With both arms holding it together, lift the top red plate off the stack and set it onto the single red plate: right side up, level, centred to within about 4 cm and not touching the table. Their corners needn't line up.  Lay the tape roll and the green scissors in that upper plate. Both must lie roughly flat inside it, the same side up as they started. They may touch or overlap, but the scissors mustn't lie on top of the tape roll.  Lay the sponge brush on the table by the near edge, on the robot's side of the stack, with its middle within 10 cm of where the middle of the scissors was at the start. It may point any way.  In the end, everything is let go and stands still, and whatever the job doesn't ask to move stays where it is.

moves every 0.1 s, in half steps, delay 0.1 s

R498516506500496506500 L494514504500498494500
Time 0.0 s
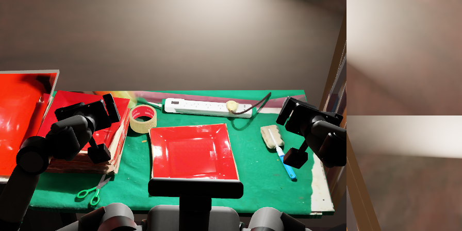C544 R576709467503537593406469515089e611759383 L451710473505538592405530493090e405758393

R499532512501490514500 L488530507499498488500
R501542516501490518500 L481548513497496480492
R501540516501490516500 L475560517497494474492
R497542516501488518493e484544493 L473564517497494472490
R499548520499486520493e482548491 L471566517497494472495e532566466
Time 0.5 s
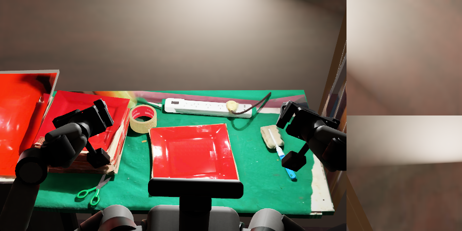C544 R576717470492536593410458508088e609765380 L447719476508537592410543490080e408767388

R497550520503484522492 L471566517497494472492e537562468
R497554520503484524500 L473562515499494472495
R497568524499482528493 L473558515499492472491
R497566524501482528495 L473568517497494472494
R497568524501482528493e479528471 L475566515497494472492
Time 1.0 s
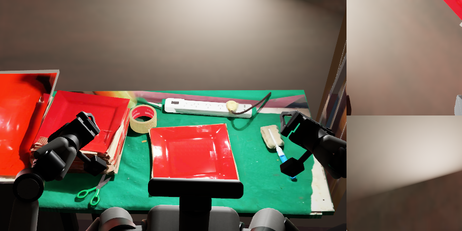C544 R575731477471531591421439495076e604776377 L439735481512537592424563484067e417781379

R495566522501480528500e483522475 L473564515497492472495
R495570524499480530493 L473564517497494472491
R497564524501482530495 L475564517499494472494
R497562524503482528493 L473564515499494472492
R497562524503480528500 L475568513497494474495
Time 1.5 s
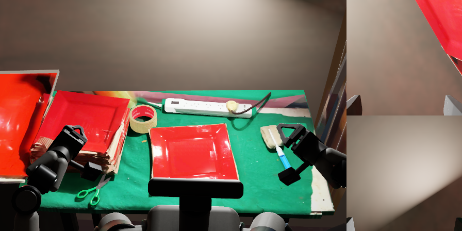C544 R573748484450520584440422483065e601782374 L433751486516535592443580480053e424788372

R499560524501482528493 L473566515495494472491e532532497
R497554524501482528495 L469562515497492472494e534538504
R489546525501484524493 L467556516499492474491
R483544525501486520500 L465556516499492474495
R473536525501486518494 L467558518499492472492
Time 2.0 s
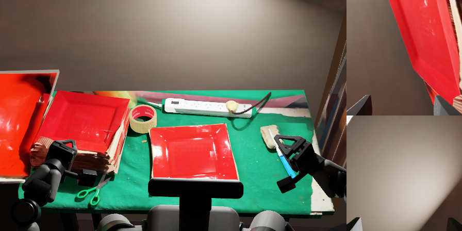C544 R572765491434506575464410476055e601786378 L427768490520534592464590475040e431794370

R473532527501488516500 L467564516499492472495e531532513
R467524528499492512500 L467562514499492474492e535536518
R463520528498492510500 L467552516499492474495
R455516524498494506500 L475540513499494480494
R451512526496496504500e489518531 L480534511501496484500
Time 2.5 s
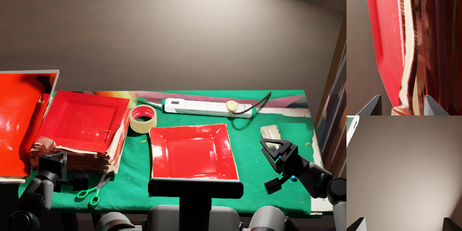C544 R563774498427500569477406476050e603786384 L420783494522531593488595471028e436799372

R443508525496496500494e486522533 L486518505502498492500e521520519
R433498523496496500494 L490506502e523520521
R433496525496498498495
R433498525496498498500
R433498525496498498500 L498504498
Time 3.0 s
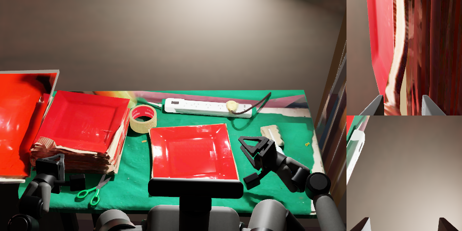C544 R547778504426505567477404482044e601788392 L417786496522528593495596473025e439802375

R433496525496498498500 L498506498e515512511
R431494525496498498495 Le519514515
R431496525496498498495e474522541
R431494525496498498500e468524542
R433494527496500498500
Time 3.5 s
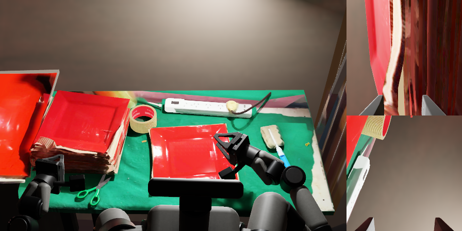C544 R530781510425511565475404488039e598790401 L417786495522528593494596472025e441804377

R435496529496500498500
R437498531494500498500 Le519512515
R435498529494500498495 Le519514517
R433496529496498498494
R433498529494498500495
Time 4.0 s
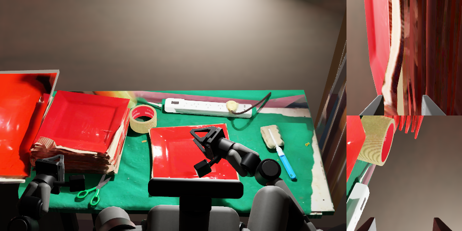C544 R513783516424517563473404493036e591794411 L417787495522529593494596472025e443805378

R435498529494500498500
R431496527494498498500
R431496527494498498500
R431496529494500498495e446508543 Le515508511
R429496527496498500495e444506541 Le515510513
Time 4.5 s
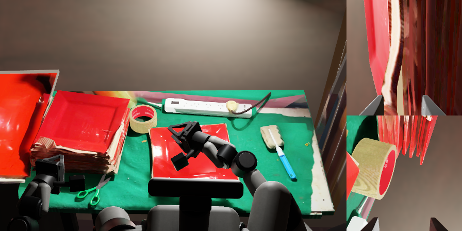C544 R496785522424524561470405500032e581795422 L417787495522529593494596472025e443805379

R429496525494498500500
R435498525494498498500
R441494523496498500500
R449496518496500500500
R467494512
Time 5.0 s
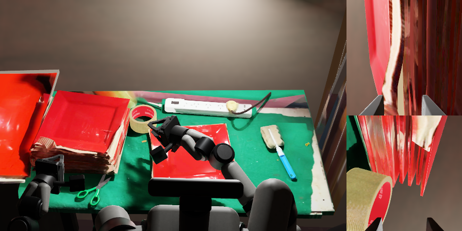C544 R481787528424528559469405505029e570795431 L417787495522529593494596472025e445806380

R470494509498498500500
R472498511 Le510506510
R470498507 Le512506509
R480492503
R486492505500500500495
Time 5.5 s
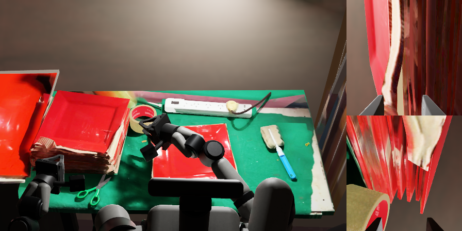C544 R475787530424530558468405507029e565794434 L417787495522529593494596472025e446807381

R484496507498500500495
R480498505
R480496503
R480496505500498498500
R482496505 Le510506510
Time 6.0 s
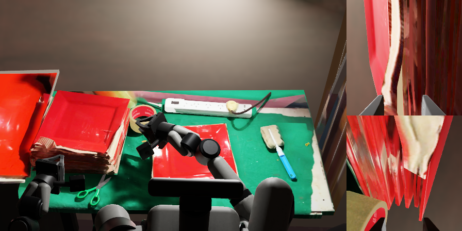C544 R472788532424531557468406508024e563794436 L417787495522529593494596472025e446807382

R488494503 Le510506510
R492494498
R496496498
R496498498
R496496498
R496498500
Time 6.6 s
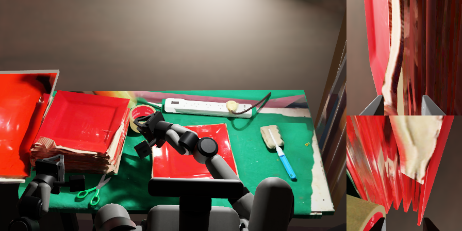C544 R470787532424531557468406508024e562793437 L417787495522529593494596472025e447807383

hold
hold
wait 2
R494498500 L498500504
R490498502 L496500510
R484498505 L495498514
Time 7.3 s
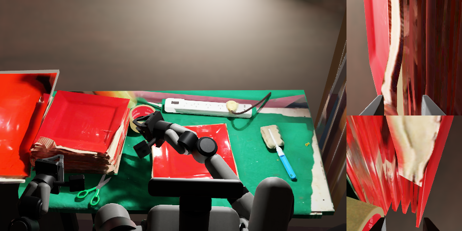C544 R470787532424531557467406508024e561793437 L417787496522529593494596472025e447808383

R486496507 L495498514
R488496505 L497498512
R488494505 L497498512
R488496507 L495498514
R488496505 L497498512e501502518
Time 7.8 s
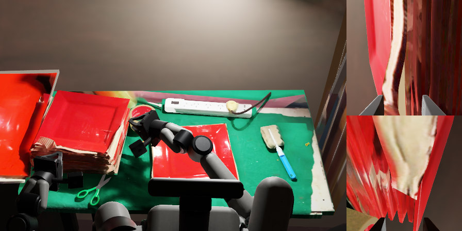C544 R466787533424532557467406508024e559792439 L415787499522529593494596472025e446807386

R488496505 L497498512e501502518
R488494507 L497498514
R490494506 L497500512
R488494507 L501496512
R486494509 L503496514
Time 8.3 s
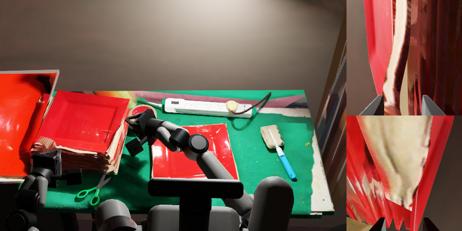C544 R464787534424532557467406509024e556791440 L414787501522529593494596472025e445808389

R490496508 L503498514
R490492508 L503498514
R488494509 L503498514
R490496508 L503496514
R490494508 L501494514
